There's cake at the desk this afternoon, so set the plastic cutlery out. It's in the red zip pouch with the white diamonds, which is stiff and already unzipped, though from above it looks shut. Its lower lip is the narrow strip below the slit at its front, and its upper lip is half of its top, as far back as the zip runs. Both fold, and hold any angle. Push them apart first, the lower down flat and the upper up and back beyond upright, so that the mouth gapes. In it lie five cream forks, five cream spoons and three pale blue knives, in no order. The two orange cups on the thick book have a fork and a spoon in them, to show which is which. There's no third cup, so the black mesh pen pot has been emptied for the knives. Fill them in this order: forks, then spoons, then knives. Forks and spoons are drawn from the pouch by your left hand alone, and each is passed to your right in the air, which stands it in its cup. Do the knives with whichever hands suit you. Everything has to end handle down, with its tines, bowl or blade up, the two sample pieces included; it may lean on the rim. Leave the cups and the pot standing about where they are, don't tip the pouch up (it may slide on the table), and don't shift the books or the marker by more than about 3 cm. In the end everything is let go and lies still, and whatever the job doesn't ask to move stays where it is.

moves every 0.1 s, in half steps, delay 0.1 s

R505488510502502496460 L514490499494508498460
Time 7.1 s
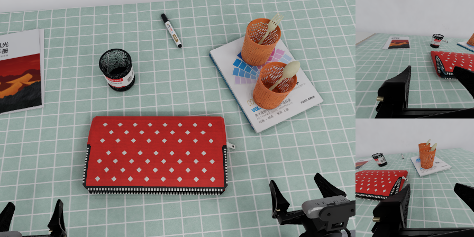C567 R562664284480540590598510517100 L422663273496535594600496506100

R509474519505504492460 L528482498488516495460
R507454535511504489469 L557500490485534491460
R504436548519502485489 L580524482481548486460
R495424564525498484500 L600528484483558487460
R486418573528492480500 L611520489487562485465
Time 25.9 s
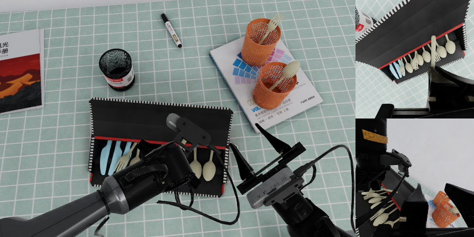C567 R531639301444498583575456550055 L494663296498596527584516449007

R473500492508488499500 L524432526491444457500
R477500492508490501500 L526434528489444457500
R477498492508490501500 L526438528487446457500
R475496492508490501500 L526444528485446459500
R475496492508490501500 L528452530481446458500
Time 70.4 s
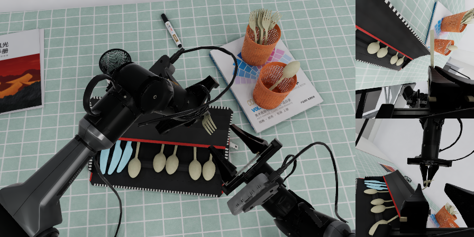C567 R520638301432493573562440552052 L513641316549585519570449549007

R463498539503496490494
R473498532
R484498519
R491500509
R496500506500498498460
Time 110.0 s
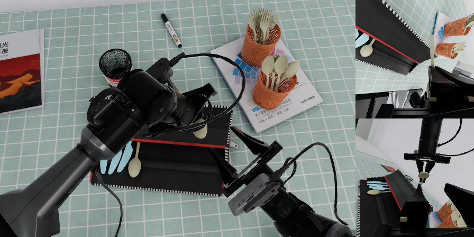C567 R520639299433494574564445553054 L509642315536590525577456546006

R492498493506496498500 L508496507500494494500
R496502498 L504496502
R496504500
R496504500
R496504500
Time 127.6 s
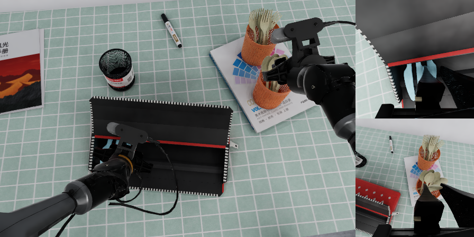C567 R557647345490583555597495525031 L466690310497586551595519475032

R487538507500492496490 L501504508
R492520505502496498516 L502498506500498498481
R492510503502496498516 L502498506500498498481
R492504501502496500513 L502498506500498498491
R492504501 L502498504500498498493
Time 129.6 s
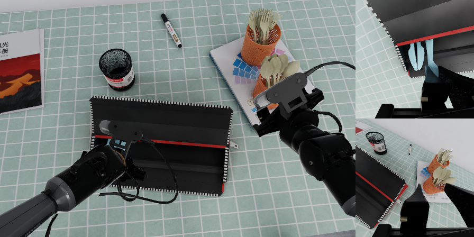C567 R547645323477564573584475548054 L461678295490597522594516471022

R450486450547468494500 L507390458489490491490
R450484450546468496500 L542384501500480474490
R448480450548466498500 L580390534507468458490
R448478450548466500500 L593402543506460452490
R448476450550466502500 L602416550498456450490
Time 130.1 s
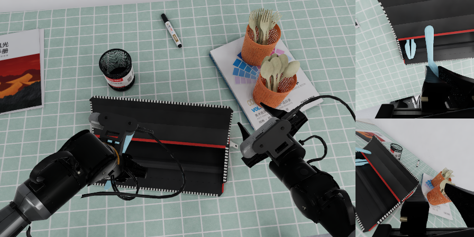C567 R537645313461541582571456556054 L469656293503598519598501480021

R446474448550468504500 L608428553492454449490
R448472450550470506500 L614440557486454451490
R452470452548474508500 L618446559482456450490
R459474461541480511500 L618460559476460452490
R464476467537482513500 L616472559474462454490
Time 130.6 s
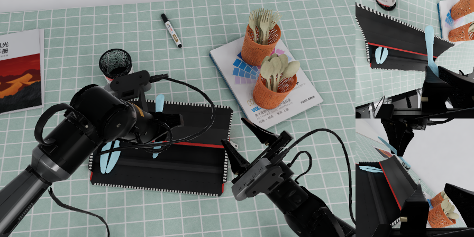C567 R527641304441511580560439552054 L493642307532592521593465512021

R472480474531486511500 L597486548473468460490
R476480478527488510500 L581494539477472466490
R479486480519490508500 L556498525484480477490
R483488485516492505500 L541496517489486481490
R489494489510494503500 L521494510495492490490
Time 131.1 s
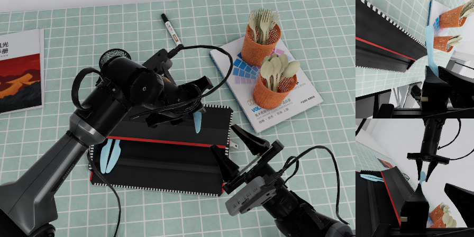C567 R521638300435493575560434545054 L510640317550585516577448537021

R494498494 L512494503498496494490
R496502496 L506494500
R496502498 L504494498
R496504498 L502496498
R496504498 L502496498
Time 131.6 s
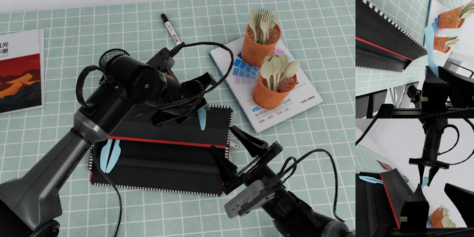C567 R521638300434490574560433544054 L512640318552584516575446539021

R498502498 L502496498
L502496498
L502498498
L500498498
hold
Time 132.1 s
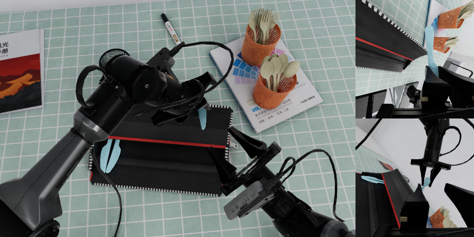C567 R520638299433490573559432545054 L512640319552584517574446540021

hold
hold
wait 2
R491500511493506508500
R480498524489512513500
R466494543484516519500
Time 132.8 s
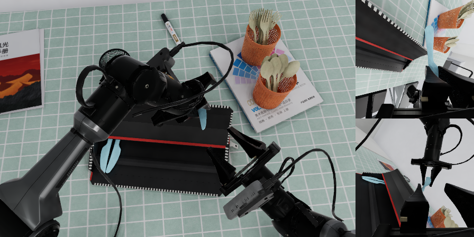C567 R519639299433491574560435546054 L512640318552584517574446540021

R461488559486520519500
R466486553493514513482
R473488542497508508482
R482490523500504504490
R491492511
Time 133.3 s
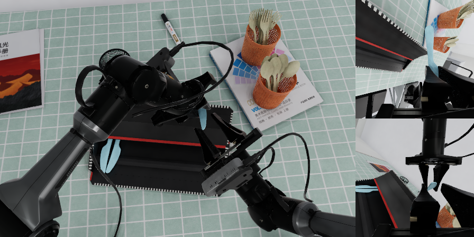C567 R512638308441491580569443545037 L512640318552584517574446539021

R498494506500502502463
R498496504500500500463
R498496504500500500478
R496496504500500502482
R496496502500500502482
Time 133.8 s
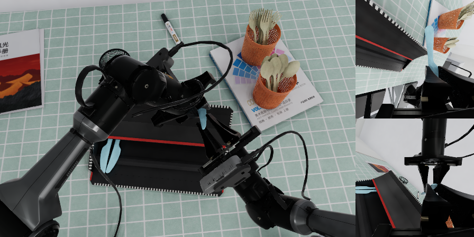C567 R512638309441491581570443544018 L512640318552584517573446541021

R496496502500500502482
R498498502 L484486495502504500514
L467474489502504502510
R494498504496498502490 L433498487515502517506
R487496507494496502490 L403530486524498532500
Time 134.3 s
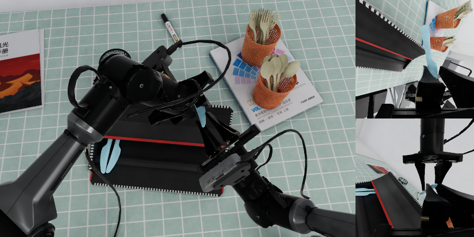C567 R512637310442490581571445544017 L510637317553583518575445537032

R483494511494496504490 L388564493535502545500
R483492511494494504490 L388578497540506551500
R477490516490492503490 L392578491542516551500
R470488522486490505490 L393576487540520551500
R459484531481490507490 L393574481538528549500
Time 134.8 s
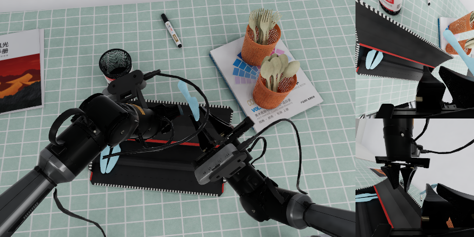C567 R508635312439492579572451550017 L489649312528589535591464519031

R455482539477488506490 L394574476534530549500
R446482550471488506490 L392580465530536549500
R439482555468488503490 L389584455524538548500
R435484565464490501490 L396586452515534543500
R432486571462490501490 L402586450507526537500
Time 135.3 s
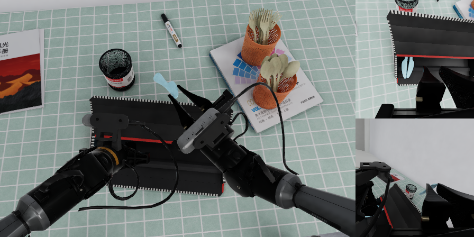C567 R496629321434503575571468563017 L467667303509587548599496488031

R427488581458494499490 L435580483502514522500
R425490586456498497490 L465576515501504512500
R420494594454502492490 L488560531
R420498598455504490490 L494550528
R422504598455502488490 L493532515500494500500
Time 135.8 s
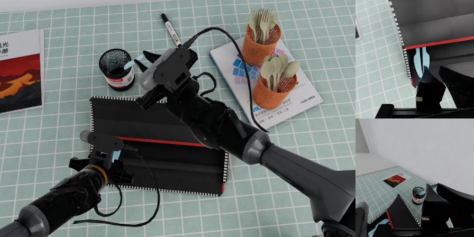C567 R478625339432524569569490572017 L458681301504587549597509476031

R428508595455504488490 L489520507500494500500
R440508579463502489490 L490514503498492500500
R450510568467502491490 L488512503498492502500
R468508548479502490490 L488512501498492502500
R481506533485502493490 L490510501498492502500
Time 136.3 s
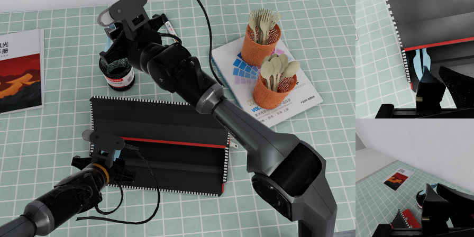C567 R463626356435546561571507570017 L458683302504587550597509476031

R495504518492502495490 L490508501498494502500
R503500510 L492506499
R508498507 L494504500
R509496507 L496502500
R509494507
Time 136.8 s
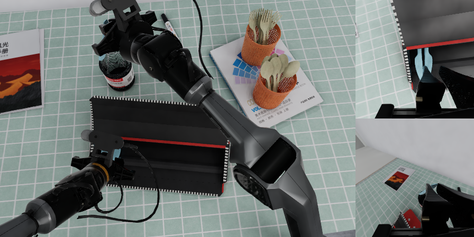C567 R460627359436550558571511569017 L457684303503587549597509478031

R509496507
R508496507
R506496504
R504496502
R502496500
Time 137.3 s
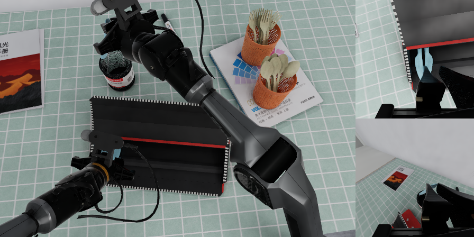C567 R461627359437550559572509569017 L457684303503587549597509478031

hold
hold
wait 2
R509512489506498500490 L505508510
R516526479514494499490 L508514521500498500500
R502564500502500500490 L512520529
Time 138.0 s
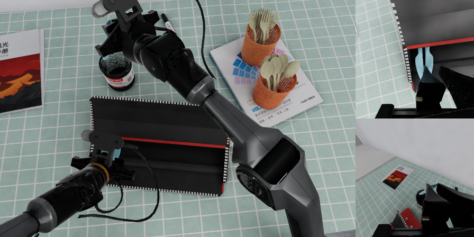C567 R462629358437551559571507570017 L457685303502588548597510478031

R486592525484508501490 L515518537
R479600536474512500490 L515514533504498494500
R477606536470512500490 L516510527505500492500
R484584525476508498490 L514506521505500492500
R489560517482506499490 L511508515
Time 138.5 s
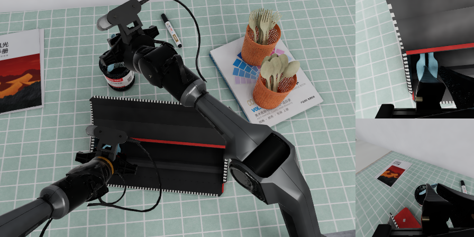C567 R460645362440557557574512566017 L457689307500587549597512480031

R493532508490504499516 L511506509
R496516504494504502516 L510506505
R498508502496502502513 L510506505
R498508500 L510506503
R498512500 L510506503
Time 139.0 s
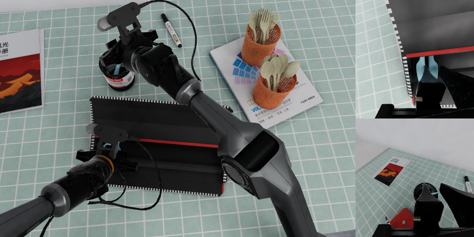C567 R460649364442560555575514564032 L457690309500587550597511480031

R498514500 L508506501
R498512500 L508506501
R509492489 L504506498498500500483
R520472477 L498504498498500502483
R537454461 L496494500500498500492
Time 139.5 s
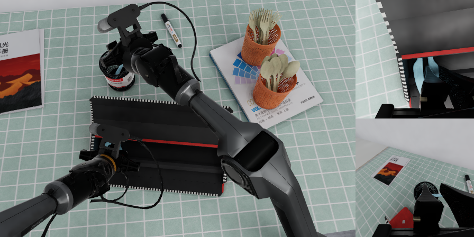C567 R460651363443561554576515564032 L459691309502587549597509479022

R548438452504498502500 L496494500500500502493
R555442442512496503523 L494484496492500503493
R557452438518496503523 L492472493484500505493
R560470431524494502511 L491462487475500506490
R560484427528492500500 L489456485471500508490
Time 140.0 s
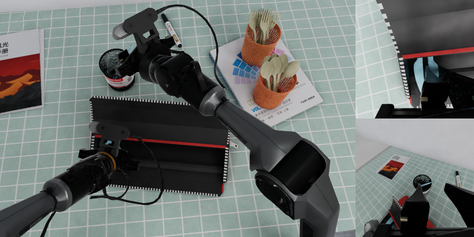C567 R472643352443561555575512565054 L458690308501590543597509479022

R560490423532490499500 L486448455467502507504
R560490421534488499500 L482444424463502507500
R561490419534488499500 L478436398465502507490
R561488419536488499500 L477430386467502505490
R561490419536488501500 L485402411476502502504
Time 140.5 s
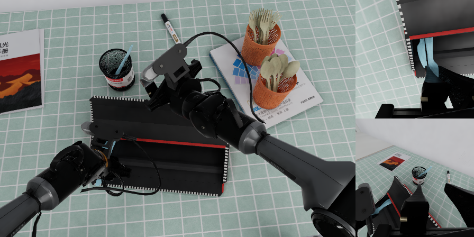C567 R486643337441552561571498570054 L454681296495598520597510478022

R561490419536488501500 L491382437482502501500
R559492416538486501500 L541380489491484485490
R559492414538486501500 L584388527498468470490
R559492416542488501500 L613394547506458454504
R561492417544488501500 L618398552508456448500
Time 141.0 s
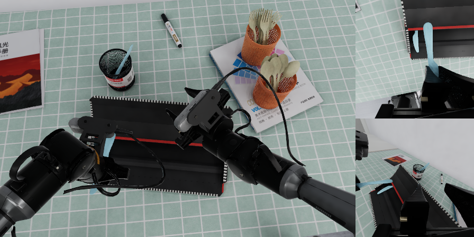C567 R500644320436539567565482573054 L460659290502599512599500488022

R559490418546490502500 L618394550506456446490
R558490420546492504500 L620390550502458444490
R554490426548494504500 L626400552494458443504
R550488432546496506500 L632412553486458445500
R540486445542496505500 L632456551474460452490
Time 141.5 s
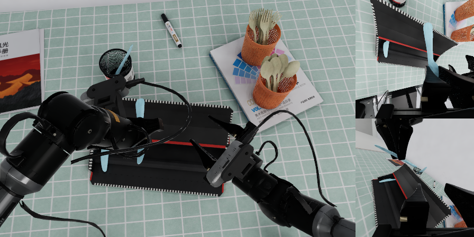C567 R512645305432519570561461569054 L485639303533592520591463518022

R532482456538498507500 L629492548465462459490
R523484468529500508500 L605528536462470471504
R520484474526500506500 L586546527466474479500
R516488479520500506500 L559538517477482486490
R511492485516500503500 L543522513487488489490
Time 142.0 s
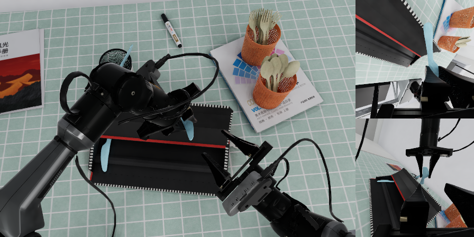C567 R518643298430502572561449561054 L506643312548587509574454549022

R507494489512500503500 L528504506495494492504
R503500492506500500500 L518490505500496494500
R502502494 L514484503504498494490
R502504496 L510482503504500494490
R502504496 L510484503504500494504
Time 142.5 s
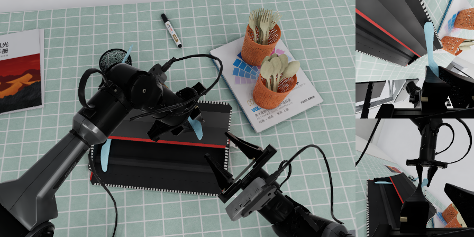C567 R519642297430497572562447558054 L509647313550587506571455555022

R500502496 L508484503504500496500
L508486503504500496490
L504490500
L502494500502500498504
L500496500
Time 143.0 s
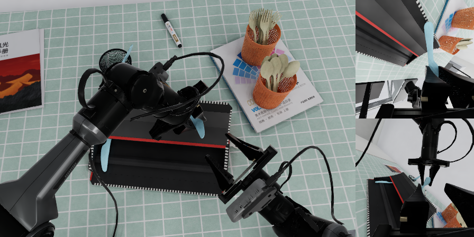C567 R519642297430496572562447558054 L510646314551586508570453554022

hold
L500498498500500500490
hold
L498498498500500500504
hold
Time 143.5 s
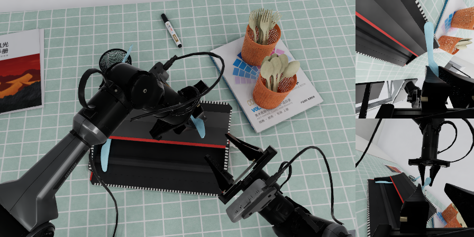C567 R519642296430496572562447558054 L510645314551585508570453554022

hold
L500502500500500500490
hold
L498502500498500502504
R489500513497504508500
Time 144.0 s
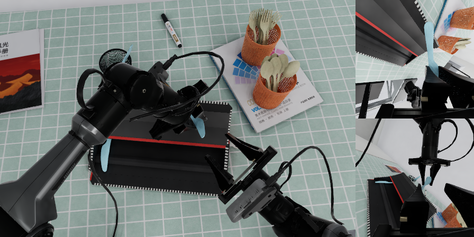C567 R519642296430496572562447558054 L510645314552585508570452554022

R478498526495508514500 L500502500
R467490541495510516482 L500502500500500500490
R462482551497510516482
R466482545499506510490 L500504500500500500504
R473486534501502508500
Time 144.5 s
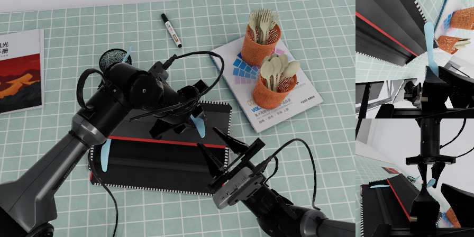C567 R513643303434495575568453556037 L510645314552585509569452554022

R486490519
R493492509 L500504500500500500490
R498490504502500504464
R498490504502500502463 L500502500500500500504
R498490504502500502479
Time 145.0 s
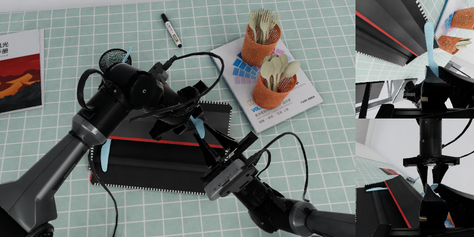C567 R511642305435494576569453556020 L510645313551585508570453554022

R498490504500498502483 L502498500502502500490
R498492502500498502483
R496492502500498502483 L502498500502502500504
R498492500 L482482497502502500514
R498492500 L462468493502502500510
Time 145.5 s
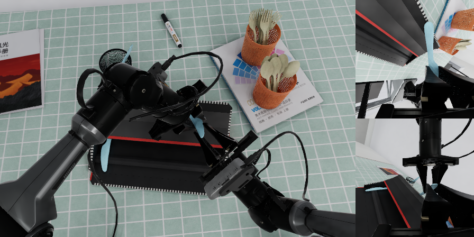C567 R511642306435494576569453556018 L510645314551585508569453555024

R494486504498498502490 L431492490513502519505
R489486507492496499490 L403526488523502540500
R485482513488496499490 L385558489532504555500
R492472519488500503490 L372578490533508565500
R487450539484502505490 L365588485533514571500
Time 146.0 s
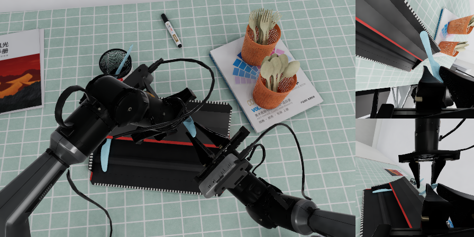C567 R506639306430498572565456562017 L498646311538590521578457545032

R468450548478498500490 L381574489537520563500
R453454556470496494490 L391560487540528555500
R445456560469496489490 L393556485538532553500
R436460569469498488490 L391558479532538553500
R430468579467498485490 L388560473528540552500
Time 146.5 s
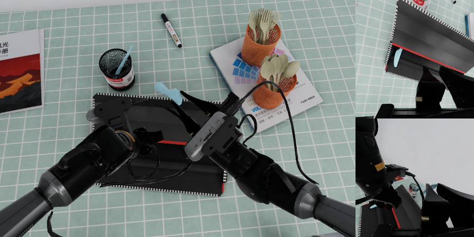C567 R498625316430507571565467568017 L473662306504592538597487522032

R421482590465500481490 L388566465520538550500
R414490596465500481490 L391570459512536547500
R408506603468500479490 L421572488508524531500
R405518607465500481490 L451572516505512516500
R405534605467500481490 L473556532504502504500
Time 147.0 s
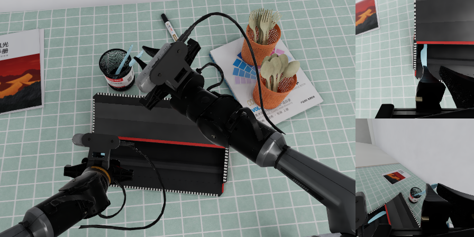C567 R480617336431527567562475574017 L453677299488587548599516496032

R406542599469498482490 L484546529
R419548584473498484490 L489528517
R432550569477498486490 L489516509
R452542546483500491490 L490508503502494504500
R467534532487500493490 L488506501500494504500
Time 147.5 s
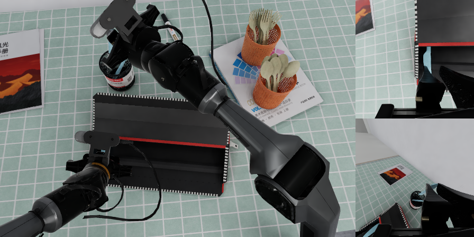C567 R463623355435545561560483578017 L452683303489586549598517494032

R483524517492500497490 L488506501500494504500
R493516508 L488506501
R498512504 L490506501
R500510504 L492504499
R500510502 L494502500
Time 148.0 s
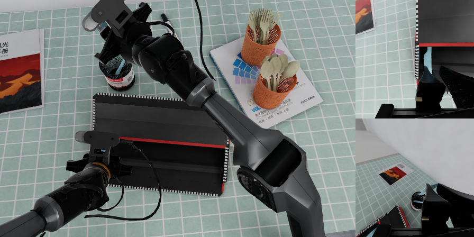C567 R460625357435548559561485578017 L452684303488586549598517495032

R500512502 L494500500
R498512502 L496500500
R498510500
R498508500
R498504498
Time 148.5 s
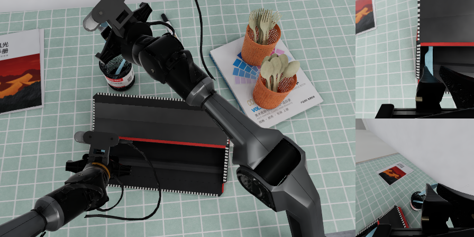C567 R460626358436548559561485578017 L451684303487586549598518496032

hold
hold
hold
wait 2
R494520504500496494490 L501506514
R490540505503494490490 L502514526
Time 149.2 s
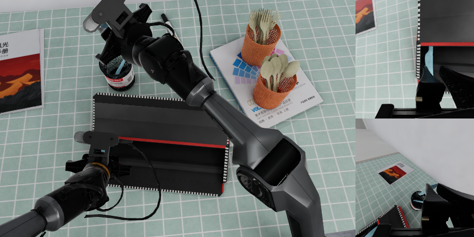C567 R460627358436549559560484578017 L451684303486586549598518496032

R483580509504490480490 L505520539
R479608512504488474490 L510520545504504496500
R481608515504488476490 L513516539504504494500
R483598515504488480490 L514514531504504494500
R487564513505492488490 L512510523504502494500
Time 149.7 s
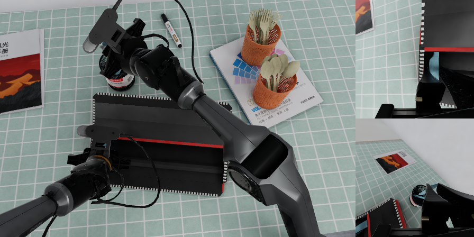C567 R457645359439558554550476583017 L449690308484586548598521496032

R491538509505496492490 L511506519504502494500
R495514508504500498516 L509502513502502494500
R498500506504500500516 L509500509
R500494506504500502513 L508502507
R500494504 L508500507
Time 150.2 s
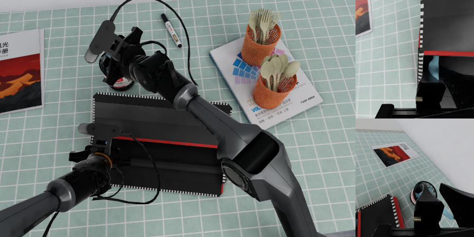C567 R456653359440561552546473585031 L449691310485586549598520496031

R500494504 L508500505
R500494504 L508500505
R500496504 L508500503
R513480491 L506500500500500498483
R526462478 L504500500500500498483
